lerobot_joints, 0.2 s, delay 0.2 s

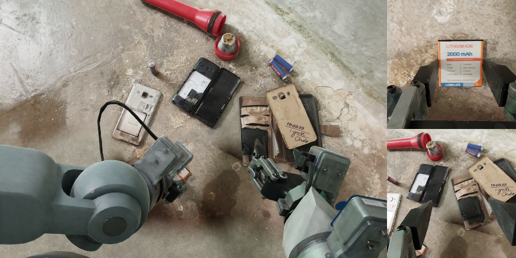R joints -92 65 9 117 39 -31 20, 335 -106 187, 63 28 -73, 15 -96 -23, 66. L joints 43 -57 55 -93 -80 25 -51, 249 51 13, 25 -11 -96, -39 -92 0, 48. Camera 216 -16 706, 19 8 -98, 35 -94 -1
{"right_j1.pos": -91.5, "right_j2.pos": 64.6, "right_j3.pos": 8.7, "right_j4.pos": 117.1, "right_j5.pos": 38.6, "right_j6.pos": -30.9, "right_j7.pos": 19.5, "right_grip.pos": 66, "left_j1.pos": 43.3, "left_j2.pos": -57.3, "left_j3.pos": 55.3, "left_j4.pos": -92.5, "left_j5.pos": -80.1, "left_j6.pos": 24.8, "left_j7.pos": -50.6, "left_grip.pos": 48}

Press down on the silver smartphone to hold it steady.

{"right_j1.pos": -85.4, "right_j2.pos": 67.8, "right_j3.pos": 6.2, "right_j4.pos": 112.7, "right_j5.pos": 45.0, "right_j6.pos": -35.5, "right_j7.pos": 21.1, "right_grip.pos": 42, "left_j1.pos": 43.3, "left_j2.pos": -54.9, "left_j3.pos": 54.1, "left_j4.pos": -97.0, "left_j5.pos": -82.1, "left_j6.pos": 25.4, "left_j7.pos": -53.4, "left_grip.pos": 37}
